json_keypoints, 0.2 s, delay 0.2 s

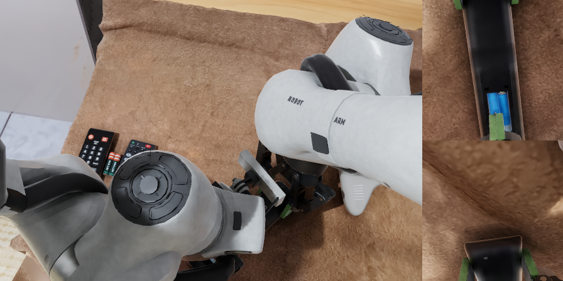R 469 -28 24, -28 20 -94, -55 -83 -1, 49. L 362 47 43, 19 -12 -97, -55 -84 0, 0. Camera 152 -5 750, 48 13 -87, 27 -96 0
{"right": {"points": [502.3, -52.0, 137.0, 487.9, 0.3, 24.6, 449.8, -57.0, 23.8]}, "left": {"points": [339.4, 61.2, 160.5, 356.3, 38.2, 43.5, 367.3, 55.0, 43.5]}}

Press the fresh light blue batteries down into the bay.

{"right": {"points": [498.6, -60.0, 128.9, 472.4, -25.7, 16.1, 456.5, -49.5, 16.2]}, "left": {"points": [339.1, 61.3, 152.4, 356.2, 38.4, 35.4, 367.1, 55.2, 35.5]}}
